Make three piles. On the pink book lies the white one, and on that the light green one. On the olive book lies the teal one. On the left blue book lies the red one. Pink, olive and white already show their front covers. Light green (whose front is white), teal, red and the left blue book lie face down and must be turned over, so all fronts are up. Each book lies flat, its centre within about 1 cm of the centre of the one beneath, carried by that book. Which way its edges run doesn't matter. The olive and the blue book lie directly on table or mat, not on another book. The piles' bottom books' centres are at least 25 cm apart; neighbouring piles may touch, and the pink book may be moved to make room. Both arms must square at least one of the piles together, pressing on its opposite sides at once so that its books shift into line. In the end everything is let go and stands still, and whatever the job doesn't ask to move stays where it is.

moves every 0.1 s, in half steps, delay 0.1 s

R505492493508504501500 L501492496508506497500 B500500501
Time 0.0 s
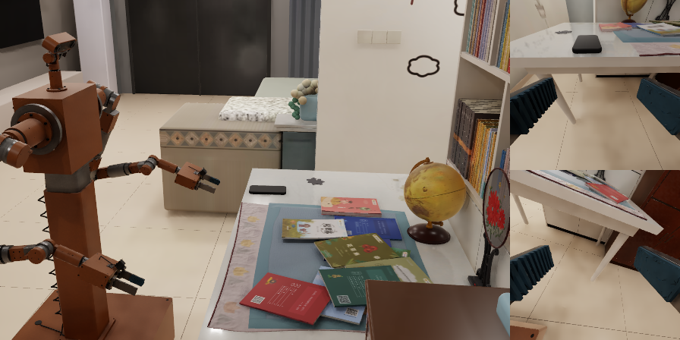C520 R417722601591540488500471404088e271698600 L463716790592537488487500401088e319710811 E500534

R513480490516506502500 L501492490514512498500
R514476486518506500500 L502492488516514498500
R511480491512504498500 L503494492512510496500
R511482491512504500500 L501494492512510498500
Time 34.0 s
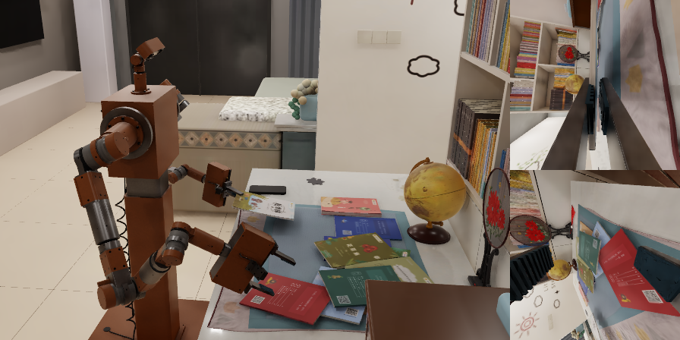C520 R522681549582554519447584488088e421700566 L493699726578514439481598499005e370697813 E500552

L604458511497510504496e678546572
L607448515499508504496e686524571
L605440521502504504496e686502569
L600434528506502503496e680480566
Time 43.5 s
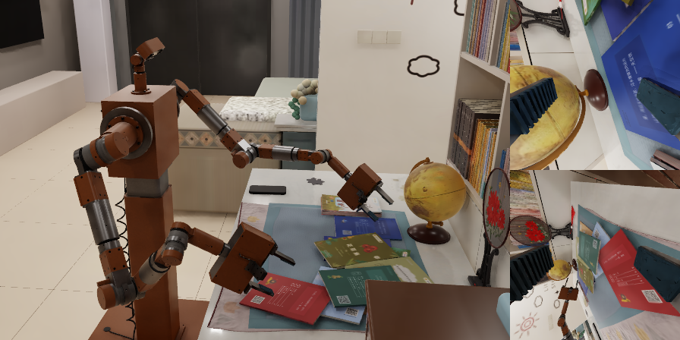C520 R521681549582554519447584488088e420700565 L620700691566553447459584534088e499667763 E500552

L500512500
L500510500
L500510500
L500508500
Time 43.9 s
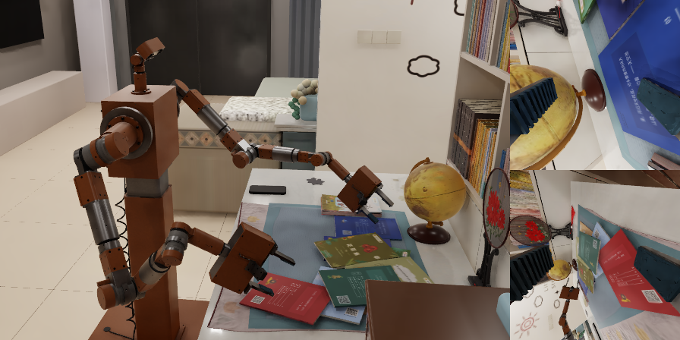C520 R521681549582554519447584488088e420700565 L620702691566553447459585534088e499667763 E500552

L500508498
L500508498
L500508500
hold
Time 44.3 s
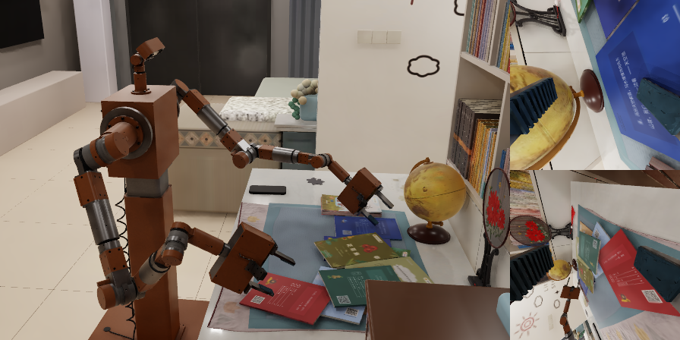C520 R521681549582554519447584488088e420700565 L620704691566553447459585534088e499667763 E500552

L500504500
L500506500
L500508500
L500508500
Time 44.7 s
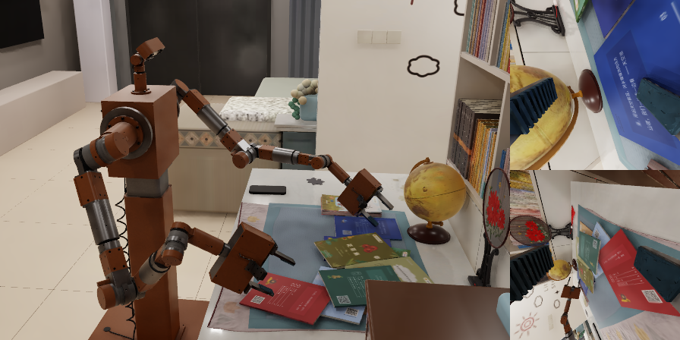C520 R521681549582554519447584488088e420700565 L620705691566553447459585534088e499667762 E500552

L500508500
L500508500
L500504500
hold
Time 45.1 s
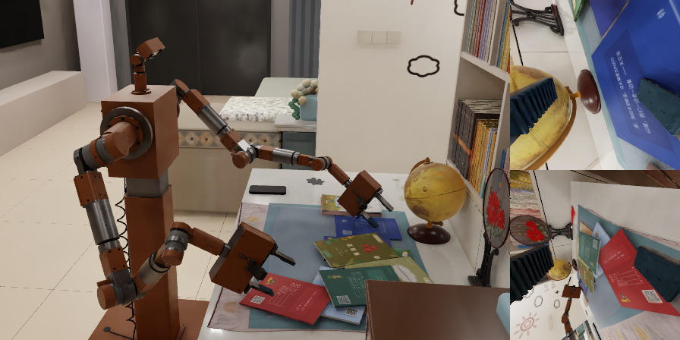C520 R521681549582554519447584488088e420700565 L620707691566553447459585534088e499667762 E500552

hold
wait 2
L496506501
L492512501
L490514501
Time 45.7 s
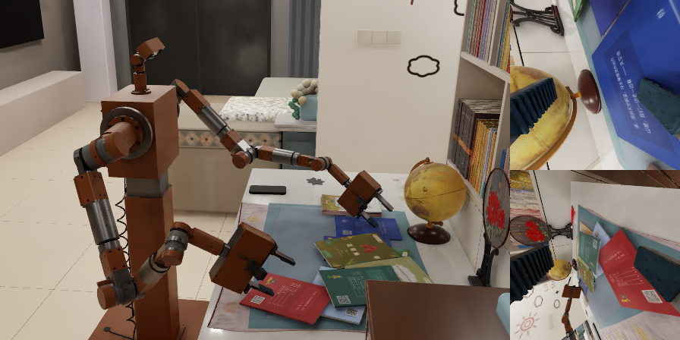C520 R521681549582554519447584488088e420700565 L620707691566553447460585534088e499668762 E500552

L490516499
L486514502
L482510502
L482508502
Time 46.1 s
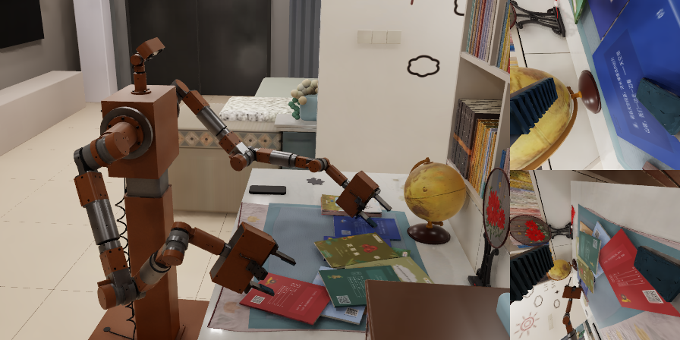C520 R522681549582554519447584488088e421700566 L618707691567551446461586533087e497671763 E500552

L484508502
L486508502
L486508504
L490508503
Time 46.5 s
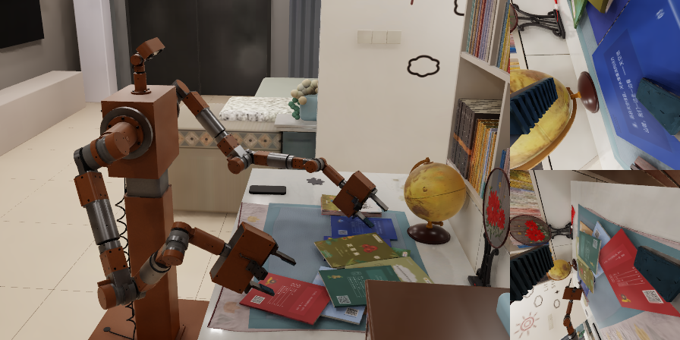C520 R522681549582554519447584488088e421700566 L616707691567551446461586533087e494674764 E500552

L490510501
L488510501
L490508503
L490508501
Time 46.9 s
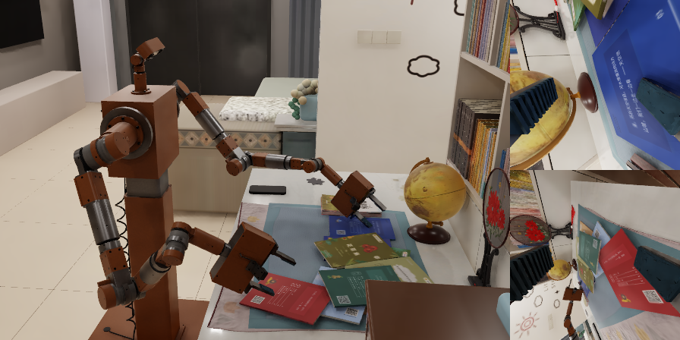C520 R522681549582554519447584488088e421700566 L614707692567551446461586533087e493676764 E500552

L490508501
L490508503
L488508503
L488508501
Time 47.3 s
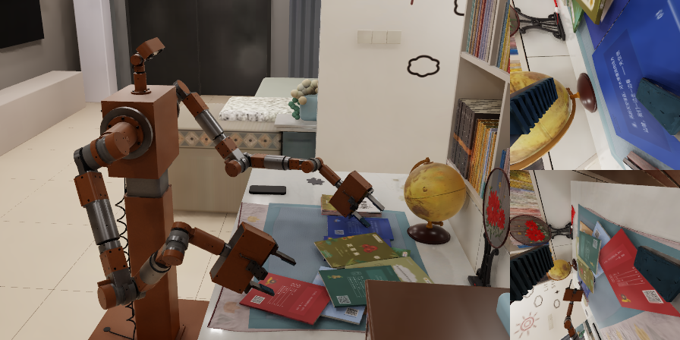C520 R522681549582554519447584488088e421700566 L612707692567551446461586533087e492678765 E500552

L490508501
L490508501
L492508501
L496508502
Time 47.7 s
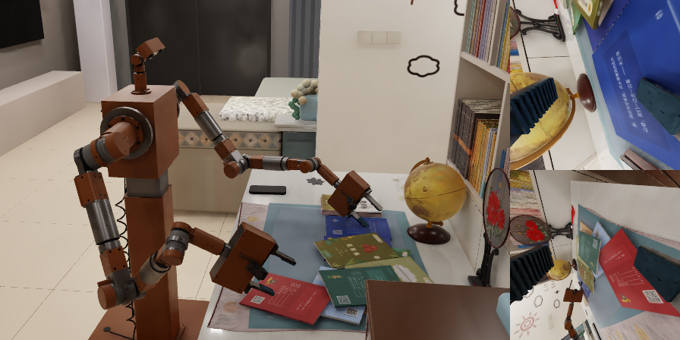C520 R522681549582554519447584488088e421700566 L611707692567551446461586533087e490680765 E500552

L496506502
L496508500
L498508500
L498508502
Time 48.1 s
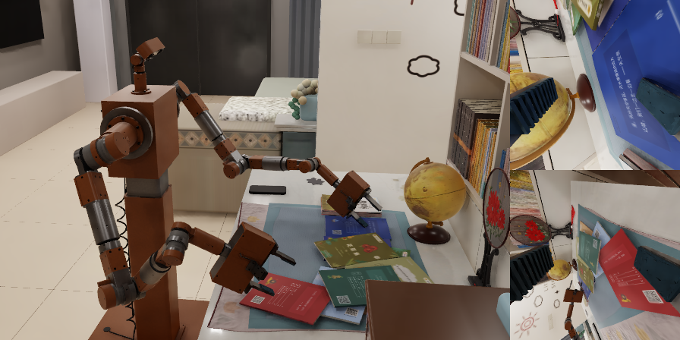C520 R522681549582554519447584488088e421700566 L611707692567551446461586533087e490680765 E500552

L498508502
L496508500
L496508502
L498508502
L498508502
L498508502
L498508502
L498508502
L488508501
L480506502
L474508503
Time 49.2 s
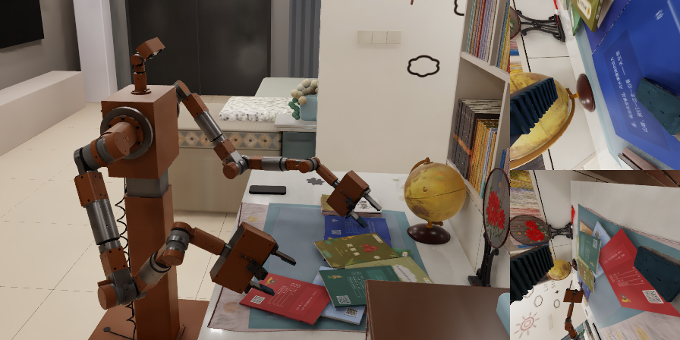C520 R522681549582554519447584488088e421700566 L610707692567551446461586533087e489681765 E500552

L472508503
L470508504
L470508506
L470508504
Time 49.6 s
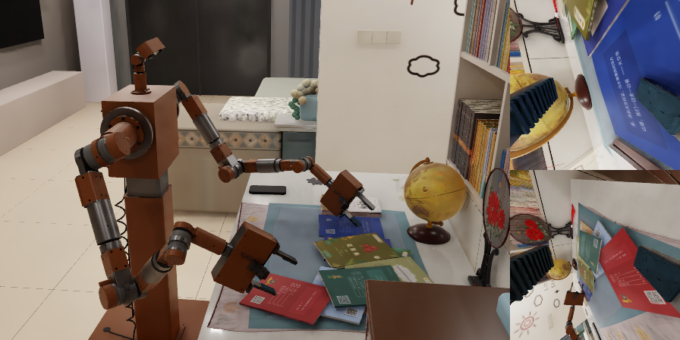C520 R523681550582554519447584488088e421700566 L604707694567551447461586533087e485686766 E500552

L480508502
L480508502
L472506503
L470506504
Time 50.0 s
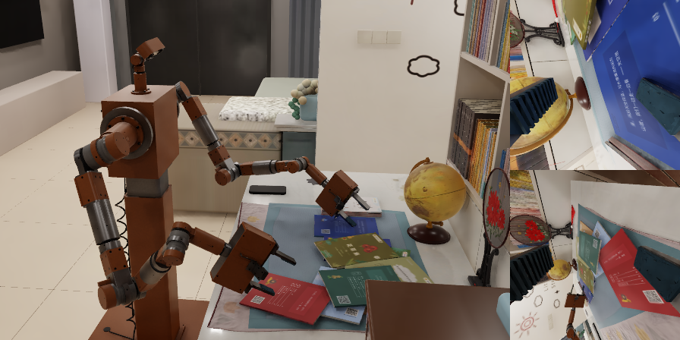C520 R522681549582554519447584488088e421700566 L599707694567551446461586533087e481689767 E500552

L468508504
L470508502
L482508500
L480508502
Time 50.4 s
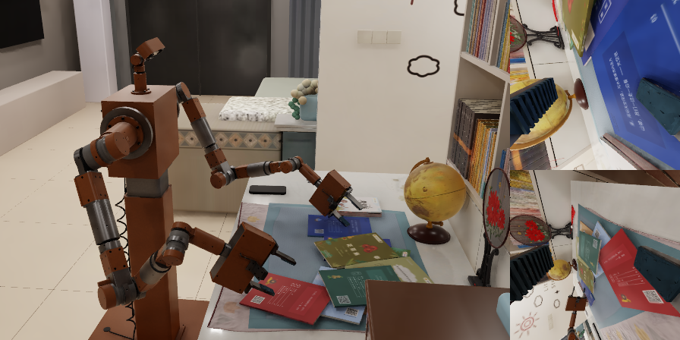C520 R522681549582554519447584488088e421700566 L594707694567551447461586533087e477693767 E500552

L472508503
L470506504
L470506502
L470508502
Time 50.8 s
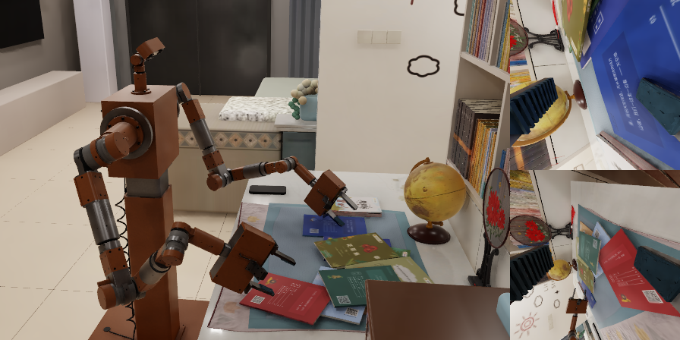C520 R522681549582554519447584488088e421700566 L589707694567551446461586533087e473696767 E500552

L480508502
L480506502
L472506503
L470506502
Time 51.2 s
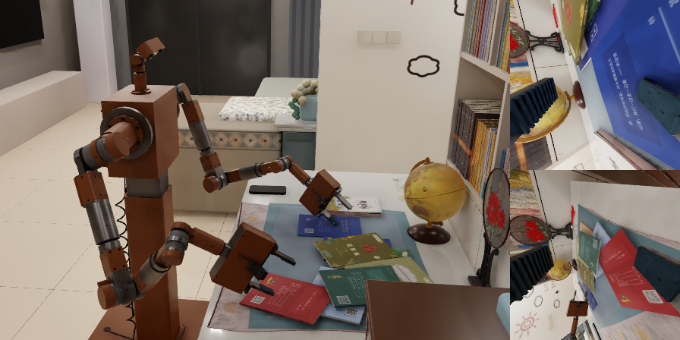C520 R522681549582554519447584488088e421700566 L584707695567551446461586533087e469698768 E500552

L470506502
L470506504
L482506502
L480508500
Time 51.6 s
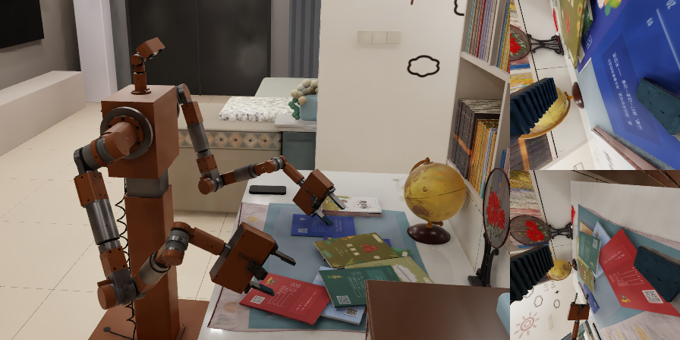C520 R522681549582554519447584488088e421700566 L578707695567551446461586533087e465701768 E500552

L472506501
L470506504
L470506504
L470506502
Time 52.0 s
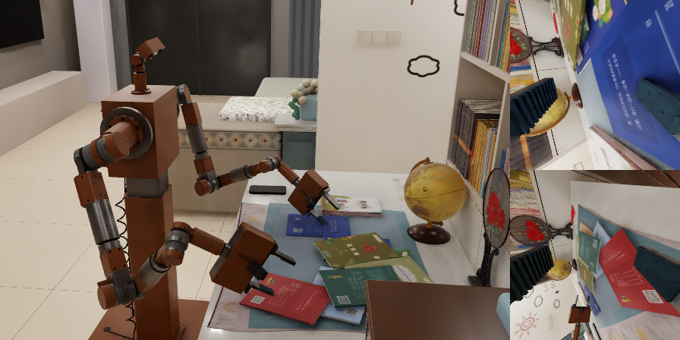C520 R522681549582554519447584488088e421700566 L573707696567551446461586533087e461703768 E500552

L482506500
L480508501
L472506503
L470506502
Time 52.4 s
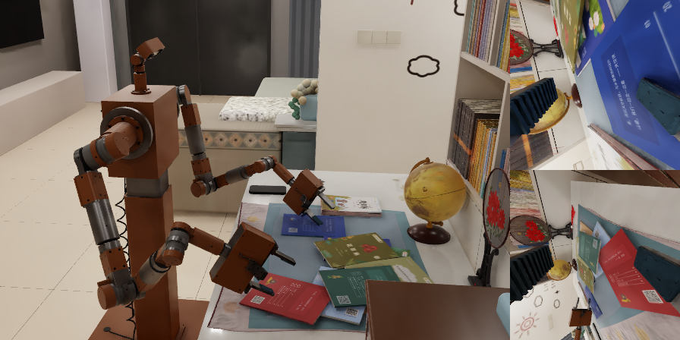C520 R522681549582554519447584488088e421700566 L569707696567551447461586533087e457705768 E500552

L470506502
L470506504
L480508502
L500500500500500500500 B500500500
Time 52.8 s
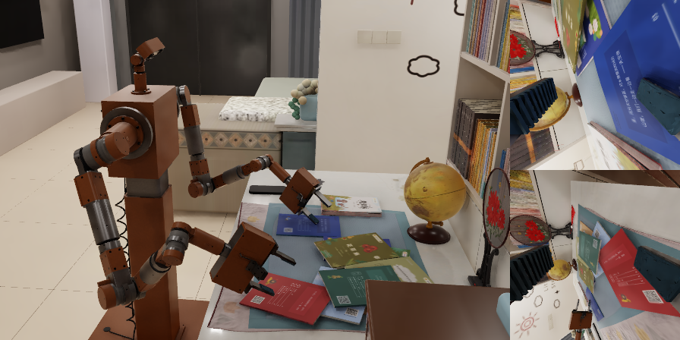C520 R522681549582554519447584488088e421700566 L565706697567551447461586533088e455706768 E500552

L500500500500500500500
L482518500
L492508499
hold
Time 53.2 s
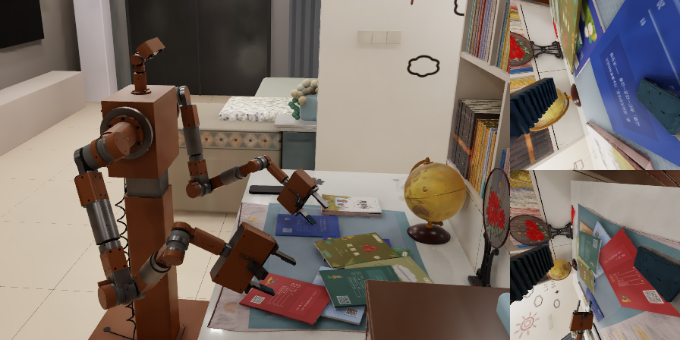C520 R522681549582554519447584488088e421700566 L564707698567552447461586534088e453707769 E500552

L498492500
L498480500
L500474498
L500482498
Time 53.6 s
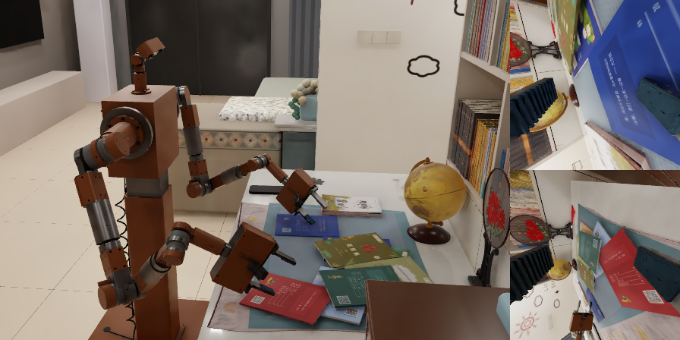C520 R522681549582554519447584488088e421700566 L563706698566554447459584535088e454706768 E500552

L502478500498500502500
L500472500
L502470500
L502482500
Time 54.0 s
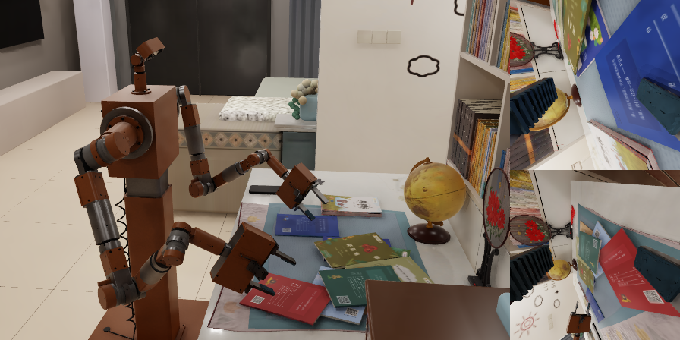C520 R522681549582554519447584488088e421700566 L563701698565554447458584534088e456705767 E500552

L500492498
hold
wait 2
L502506498
L503512496
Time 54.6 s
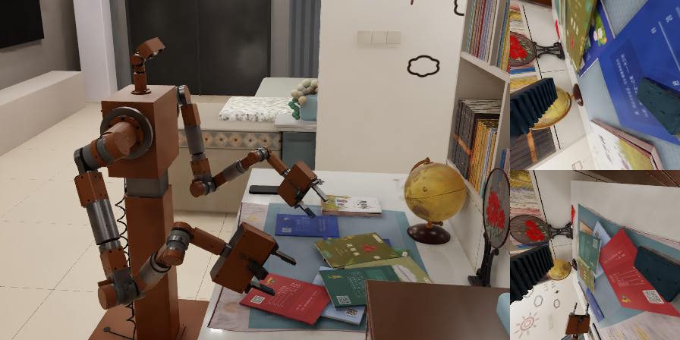C520 R522681549582554519447584488088e421700566 L563700698565554447458584534088e457705767 E500552

L503512496
L504510498
L504510498
L503510496
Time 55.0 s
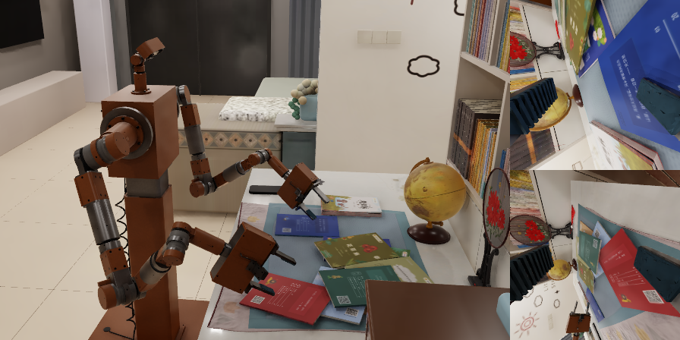C520 R522681549582554519447584488088e421700566 L564701697566553447459584534088e457705767 E500552

L503508496
L502506498500498502500
L502506498
L501506496
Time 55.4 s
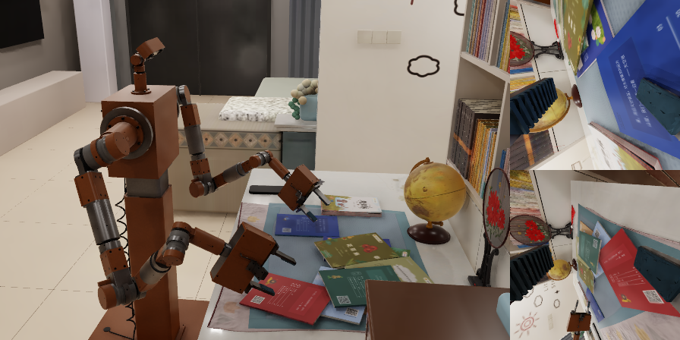C520 R522681549582554519447584488088e421700566 L564703696566554447458584534088e457705766 E500552

L502508498
L502504500
L500504500
L500506500
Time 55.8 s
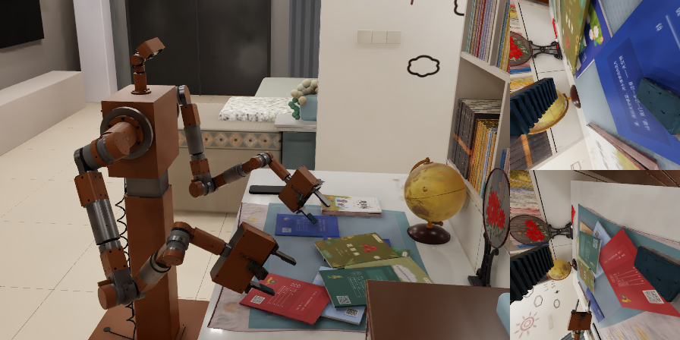C520 R522681549582554519447584488088e421700566 L565704695566554447458584534088e456705766 E500552

L500508500
L500508500
L500508500
L500508500
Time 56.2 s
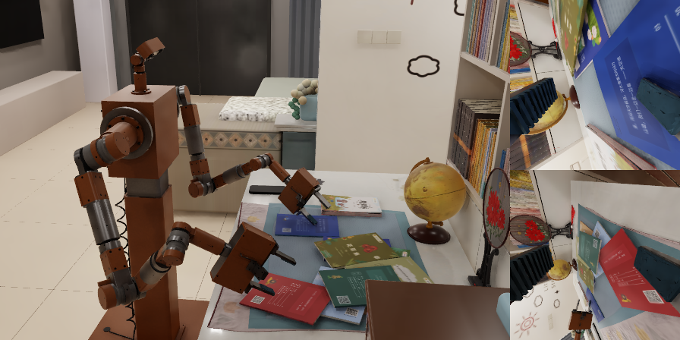C520 R522681549582554519447584488088e421700566 L565706695566554447458584533088e456705766 E500552

hold
hold
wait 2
L488502501
L476504503
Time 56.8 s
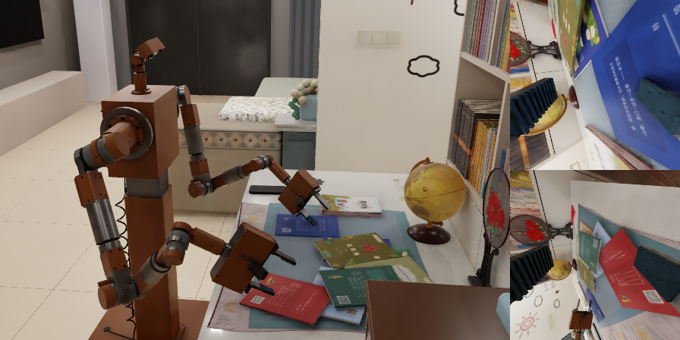C520 R522681549582554519447584488088e421700566 L564707695566554447458584533088e455705766 E500552

L472506503
L472504503
L474504503
L474504503
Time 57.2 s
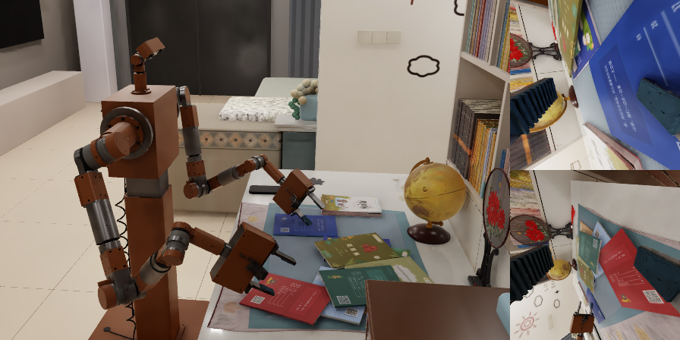C520 R522681549582554519447584488088e421700566 L559707696566553447458585533088e450707767 E500552

L474502505
L473502507
L473502507
L473502507
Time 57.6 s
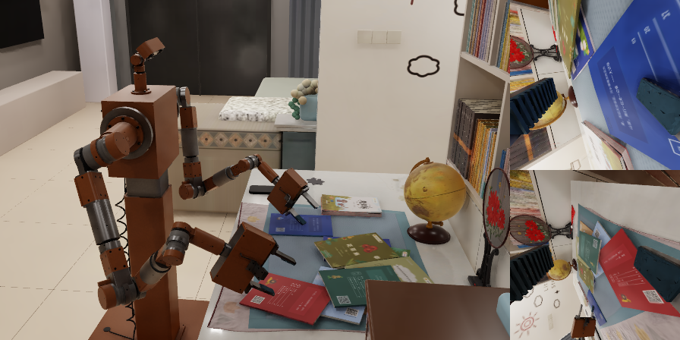C520 R522681549582554519447584488088e421700566 L554707698566553447458585533088e446709767 E500552

L484502504
L484502504
L475502507
L473500507
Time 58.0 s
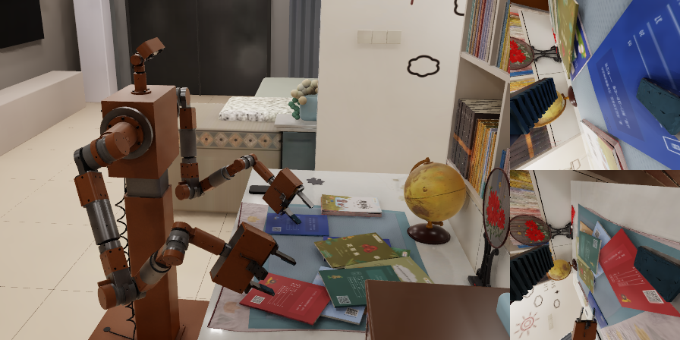C520 R522681549582554519447584488088e421700566 L549707699566553447458585533088e442710768 E500552

L473502507
L474502505
L474502505
L473502507
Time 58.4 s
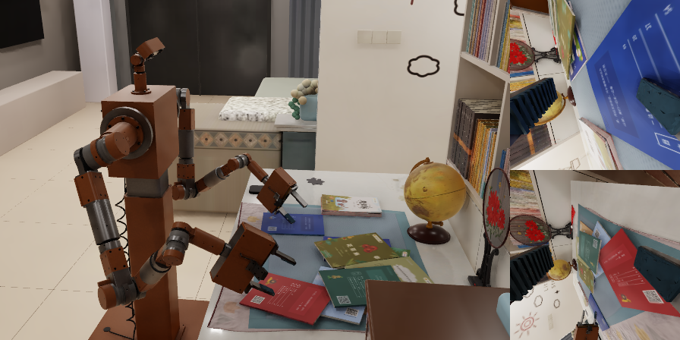C520 R522681549582554519447584488088e421700566 L544707700566553447458585533088e437711769 E500552

L473502507
L473502507
L475502507
L474502505
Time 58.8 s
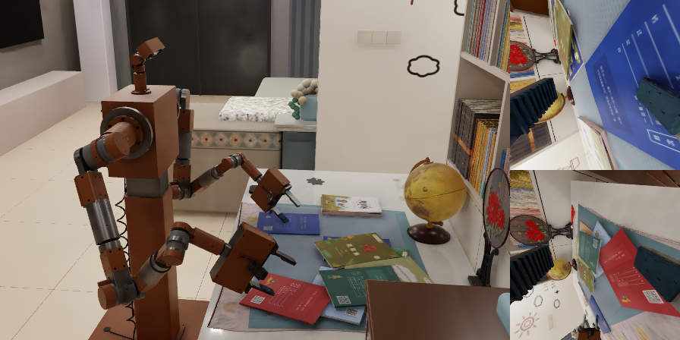C520 R522681549582554519447584488088e421700566 L538707702566553447458585533088e432713770 E500552

L473502507
L473502507
L473500507
L472500505
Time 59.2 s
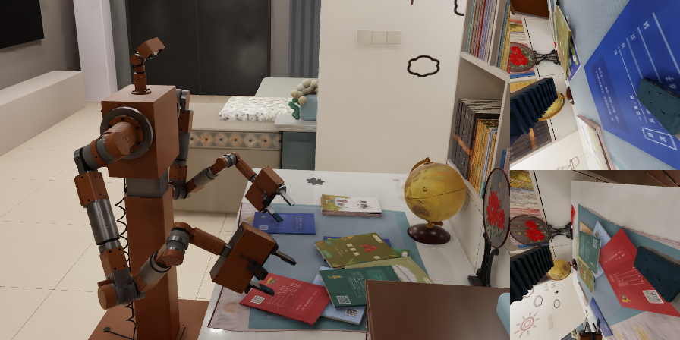C520 R522681549582554519447584488088e421700566 L532707703566554447458584533088e427713771 E500552

L475502507
L475502507
L473502507
L473500507
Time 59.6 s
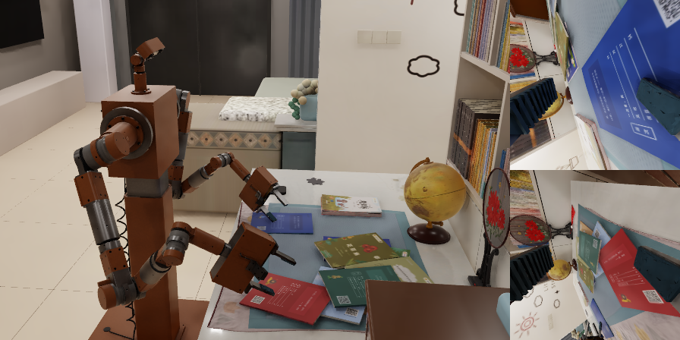C520 R522681549582554519447584488088e421700566 L527707705566554447458584533088e421714772 E500552

L474500505
L472502505
L473502507
L473502507
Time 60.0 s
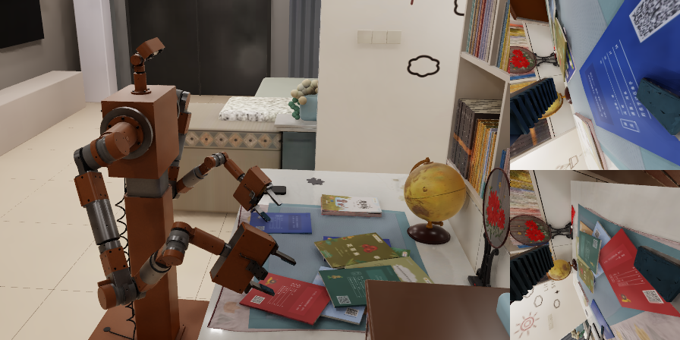C520 R522681549582554519447584488088e421700566 L521708706566554447458584534088e415714773 E500552

L473502507
L475500507
L475500507
L473502507
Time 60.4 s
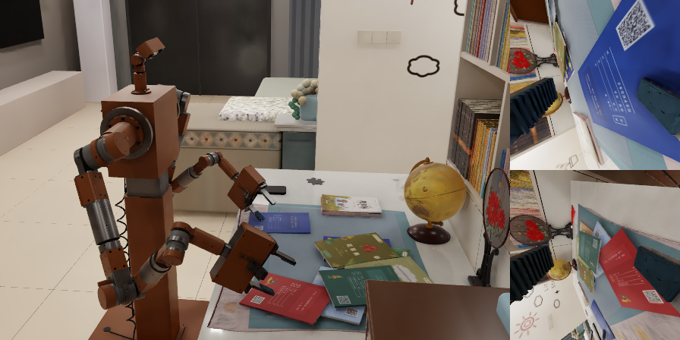C520 R522681549582554519447584488088e421700566 L515708708566554447458584534088e409714774 E500552

L473502507
L471502508
L474502505
L476502505e480498517
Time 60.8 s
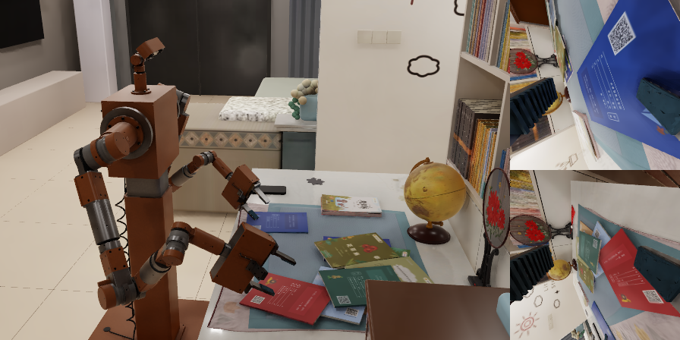C520 R522681549582554519447584488088e421700566 L510707709566554447458584533088e403713776 E500552

L475500507e478498517
L473500507
L473502507
L473502507
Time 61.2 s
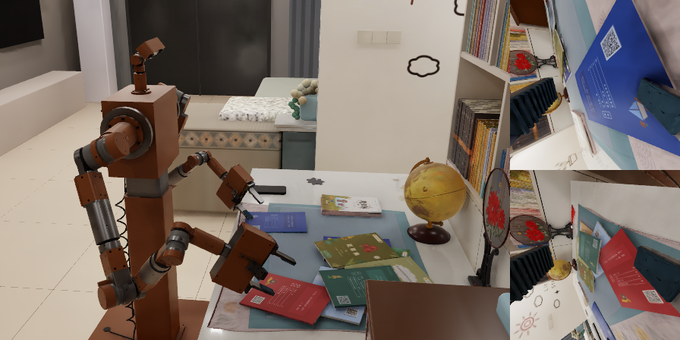C520 R522681549582554519447584488088e421700566 L504708711566554447458584534088e398712778 E500552

L482500504
L492488501
L498476500
L500476500
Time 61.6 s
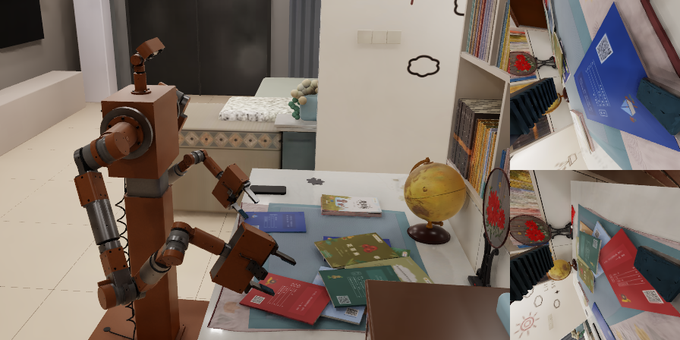C520 R522681549582554519447584488088e421700566 L501707712565555448457584534088e394712779 E500552

L491486507498500496500
L479494513497500492500
L474500515497500494500e440482518
L474500515496498497500e439480514
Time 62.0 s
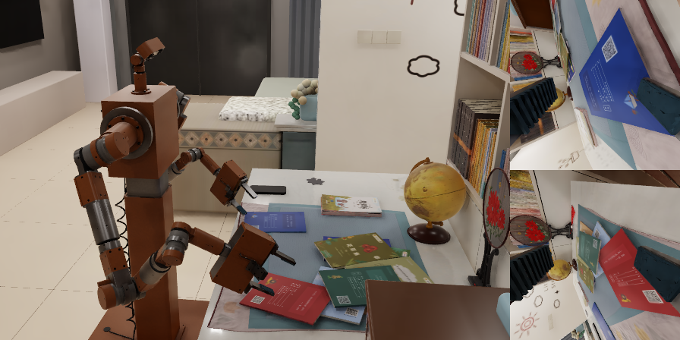C520 R522681549582554519447584488088e421700566 L498704713567551447460586533088e390710780 E500552

L476500515495498495500
L475502513495500495500
L481502510
L481502510498498498500
